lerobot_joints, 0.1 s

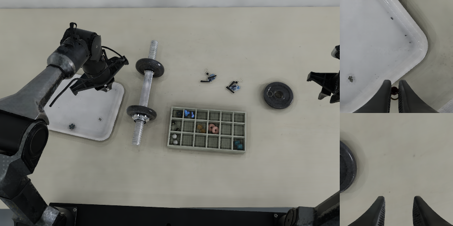R joints -20 108 -78 2 62 -2, 347 -423 107, 3 -1 -100, -33 -94 0, 26. L joints -16 110 -81 0 64 -50, 368 203 104, 3 -1 -100, 58 -82 2, 7. Camera 0 2 855, 36 2 -93, 3 -100 -1
{"right_j1.pos": -20.0, "right_j2.pos": 107.7, "right_j3.pos": -77.5, "right_j4.pos": 2.2, "right_j5.pos": 62.1, "right_j6.pos": -1.6, "right_grip.pos": 26, "left_j1.pos": -15.8, "left_j2.pos": 109.9, "left_j3.pos": -81.2, "left_j4.pos": 0.1, "left_j5.pos": 63.9, "left_j6.pos": -49.8, "left_grip.pos": 7}

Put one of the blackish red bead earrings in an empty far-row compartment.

{"right_j1.pos": -20.0, "right_j2.pos": 107.7, "right_j3.pos": -77.5, "right_j4.pos": 2.2, "right_j5.pos": 62.1, "right_j6.pos": -1.6, "right_grip.pos": 25, "left_j1.pos": -26.4, "left_j2.pos": 107.7, "left_j3.pos": -83.5, "left_j4.pos": 0.1, "left_j5.pos": 64.7, "left_j6.pos": -49.0, "left_grip.pos": 2}
